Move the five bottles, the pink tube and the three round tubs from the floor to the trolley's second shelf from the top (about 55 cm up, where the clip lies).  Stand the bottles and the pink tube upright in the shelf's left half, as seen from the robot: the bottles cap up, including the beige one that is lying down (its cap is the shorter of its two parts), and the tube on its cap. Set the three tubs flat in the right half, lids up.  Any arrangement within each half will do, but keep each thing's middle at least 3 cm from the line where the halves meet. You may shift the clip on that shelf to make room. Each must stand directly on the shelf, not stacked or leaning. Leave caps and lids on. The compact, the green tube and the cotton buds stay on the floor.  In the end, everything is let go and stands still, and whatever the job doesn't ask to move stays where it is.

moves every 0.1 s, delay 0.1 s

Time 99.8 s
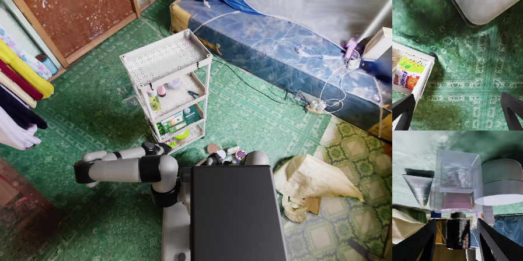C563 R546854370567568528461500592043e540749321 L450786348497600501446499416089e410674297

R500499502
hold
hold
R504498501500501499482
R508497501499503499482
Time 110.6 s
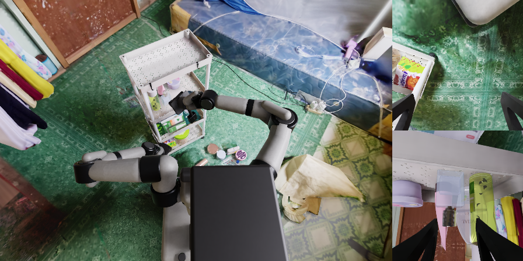C563 R471712396444565552433501426040e578662340 L450786348497600501446499416089e410674297

R519502475
R519504481500500502500
R518504480500499504500
R523513479497497503500
R528520483495497503500
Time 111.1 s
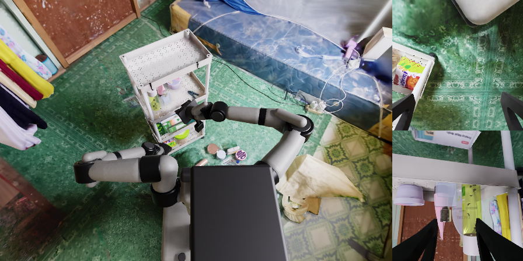C563 R479713384440561552435500424040e588660332 L450786348497600501446499416089e410674297

R524517492496499502500
R523519494496500501500
R524521495497499501500
R530527495496500501500
R520518498497501501500
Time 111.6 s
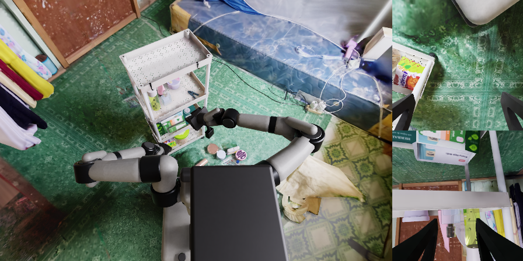C563 R492723380438563546437495423040e597662325 L450786348497600501446499416089e410674297

R517516499498501502500
R520522499498501502500
R528531498496502500500
R521522499497501500500
R520520502498502500500
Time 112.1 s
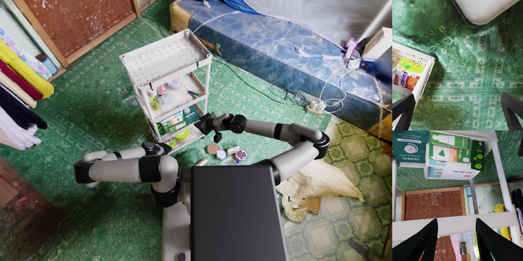C563 R502734380438565544436491424040e601666321 L450786348497600501446499416089e410674297

R522525501498502501500
R527532500497503500500
R520523501498502500500e503503496
R518521501499502500500
R521524502499502500500
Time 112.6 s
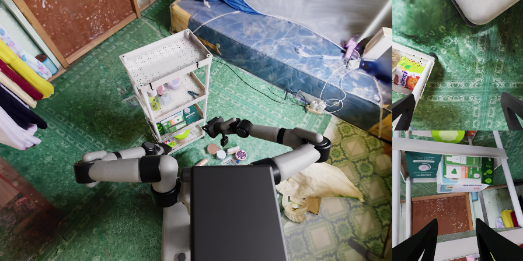C563 R512745381440566545433490426040e604669319 L450786348497600501446499416089e410674297

R524529501498503500500
R520525499498503499500
R518523499499503499500
R520526500499503500500
R526533499498504499500
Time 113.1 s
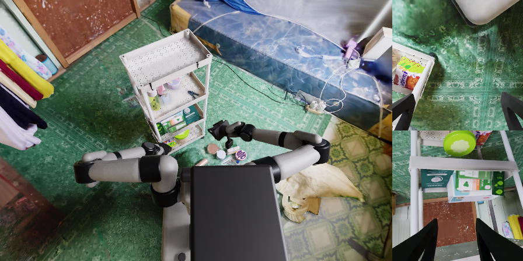C563 R520756383443567547430490429040e605672318 L450786348497600501446499416089e410674297

R519526496498502499500
R516523497499502500500
R519527498500503500500
R524534496499504499500
R517526494498503499500
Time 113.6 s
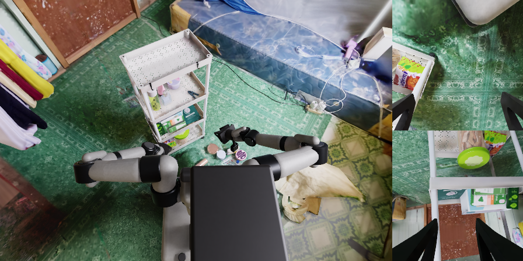C563 R531769384446568550427491433040e606677318 L450786348497600501446499416089e410674297

R516523496499503499500
R520526497500504499500
R525533495499505498500
R517526494499503499500
R516524495500504499500
